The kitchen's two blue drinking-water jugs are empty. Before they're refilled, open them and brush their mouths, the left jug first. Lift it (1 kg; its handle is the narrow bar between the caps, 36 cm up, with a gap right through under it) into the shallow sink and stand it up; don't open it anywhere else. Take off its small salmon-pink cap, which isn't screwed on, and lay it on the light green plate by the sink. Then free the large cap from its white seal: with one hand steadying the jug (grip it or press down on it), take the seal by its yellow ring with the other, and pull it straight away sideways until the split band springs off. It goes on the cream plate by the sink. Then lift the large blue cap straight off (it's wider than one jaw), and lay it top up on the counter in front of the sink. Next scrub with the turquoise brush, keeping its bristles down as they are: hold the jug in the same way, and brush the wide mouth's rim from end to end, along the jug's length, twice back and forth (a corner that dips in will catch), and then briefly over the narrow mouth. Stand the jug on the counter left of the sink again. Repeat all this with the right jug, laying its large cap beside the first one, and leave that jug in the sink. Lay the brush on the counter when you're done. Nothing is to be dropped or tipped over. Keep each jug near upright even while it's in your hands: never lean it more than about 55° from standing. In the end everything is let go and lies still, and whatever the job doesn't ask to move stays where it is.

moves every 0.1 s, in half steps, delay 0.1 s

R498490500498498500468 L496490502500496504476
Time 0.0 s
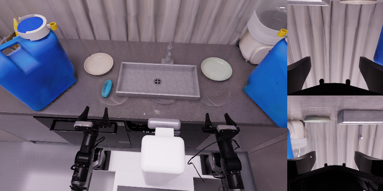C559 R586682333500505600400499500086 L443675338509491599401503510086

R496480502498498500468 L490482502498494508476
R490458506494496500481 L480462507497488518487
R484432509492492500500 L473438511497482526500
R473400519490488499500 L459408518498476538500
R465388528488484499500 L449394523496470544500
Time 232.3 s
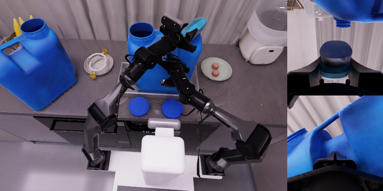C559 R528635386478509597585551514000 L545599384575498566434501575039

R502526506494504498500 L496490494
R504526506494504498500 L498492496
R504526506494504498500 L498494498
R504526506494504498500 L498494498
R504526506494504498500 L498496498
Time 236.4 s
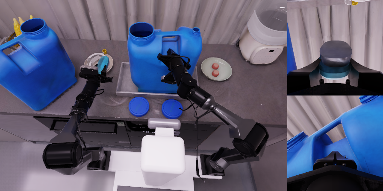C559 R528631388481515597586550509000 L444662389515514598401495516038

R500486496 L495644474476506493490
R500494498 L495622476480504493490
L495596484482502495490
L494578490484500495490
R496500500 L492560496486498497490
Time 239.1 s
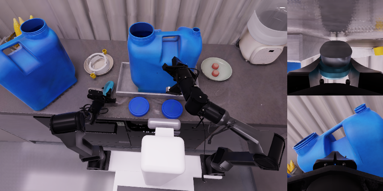C559 R532625367478513597584552512000 L444704383521529594402502521039

R505508486500504494500 L502520500
R502510496500504494500 L502518498
R498512502500504494500 L502518496
R498512502500504494500 L502518494
R498512502500502494500 L504518492
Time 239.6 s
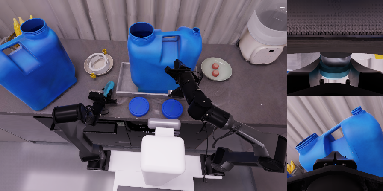C559 R533624365479513597584553511000 L444705384521524595402501521039

R498512504500502494500 L504516492494500502490
R496510504500502494500 L504516492494500502527
R496508502 L502516492492500500527
R496506502 L504516492492502500523
R496506504 L506508496496504500505
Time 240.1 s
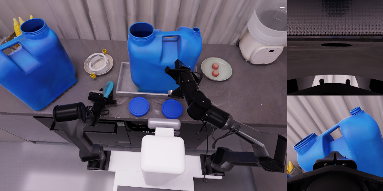C559 R534625365481513597585551510000 L443707383519527595402501519065

R498504502 L506500498
R498504502 L504498498
hold
L500490500
L500482502
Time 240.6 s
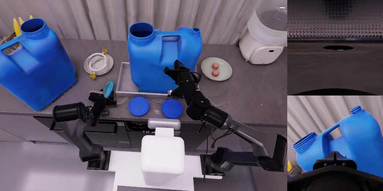C559 R533626366481513597586551510000 L444708382521528594402501521065

L500464504
L500448506
L502430510
L502418510
L502420508
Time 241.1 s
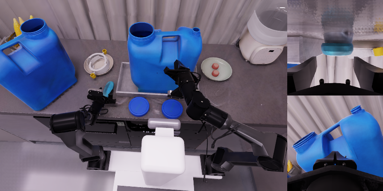C559 R533626366481514597586551510000 L444701382520529594402502521065

L500428504
L500444504
L498456504
L496472506
L496480508
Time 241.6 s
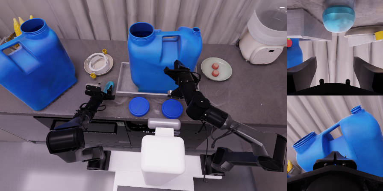C559 R533626366481514597586551510000 L444691382521529593402501522065

L495484510
L495484510
L495482510
L494484508
L496486508
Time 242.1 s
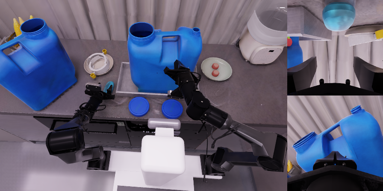C559 R533626366481514597586551510000 L444690382521528594402501522065

L498492504
L498496502
hold
hold
hold
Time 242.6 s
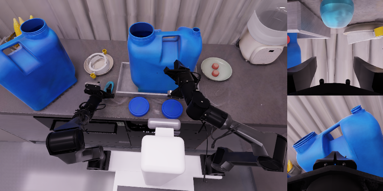C559 R533626366481513597586551510000 L444689383520527594402501521065

hold
hold
hold
hold
hold
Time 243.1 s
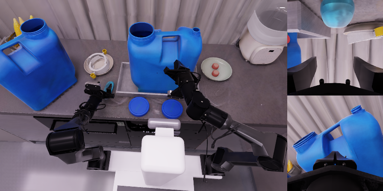C559 R533626366481513597586551510000 L444689383521527594402501521065

hold
hold
hold
hold
hold
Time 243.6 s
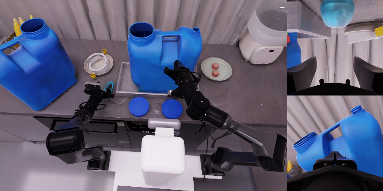C559 R533626366481513597586551510000 L444689383521527594402501521065

done
